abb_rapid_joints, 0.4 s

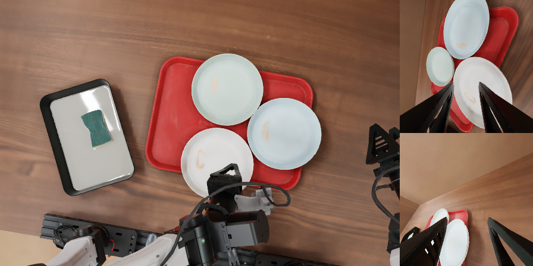R joints -33 81 40 6 -49 8, 368 -340 183, 87 33 -37, 9 -84 -54, 70. L joints -67 92 54 -24 -29 19, 220 -54 108, 61 -20 -77, -78 -28 -55, 43. Camera 260 31 842, 6 1 -100, 18 -98 0
T_ROB_R: MoveAbsJ [-33.3,81.0,40.0,6.4,-48.8,7.7], vmax, fine, tool0;
T_ROB_R: g_MoveTo 70.4;
T_ROB_L: MoveAbsJ [-67.3,92.4,54.4,-23.6,-29.4,18.6], vmax, fine, tool0;
T_ROB_L: g_MoveTo 43.4;

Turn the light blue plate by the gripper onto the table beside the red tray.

T_ROB_R: MoveAbsJ [-34.0,81.4,41.6,6.2,-50.0,7.5], vmax, fine, tool0;
T_ROB_R: g_MoveTo 69.7;
T_ROB_L: MoveAbsJ [-69.2,116.2,81.0,-34.5,-24.3,30.3], vmax, fine, tool0;
T_ROB_L: g_MoveTo 36.5;
